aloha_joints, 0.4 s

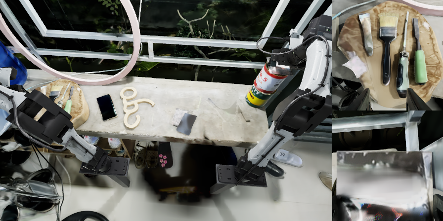R joints -21 108 119 -75 -8 -15, 414 -434 272, 45 -3 -89, -8 -100 -1, 94. L joints 71 96 97 -74 30 56, 194 607 249, 56 8 -82, 17 -98 2, 36. Camera -182 16 845, 50 3 -86, 7 -100 0
[1.246, 1.668, 1.697, -1.299, 0.528, 0.980, 0.37, -0.368, 1.882, 2.080, -1.317, -0.140, -0.257, 0.96]

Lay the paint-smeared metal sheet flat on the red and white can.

[1.246, 1.668, 1.697, -1.299, 0.528, 0.980, 0.37, -0.367, 1.877, 2.085, -1.333, -0.151, -0.255, 0.85]
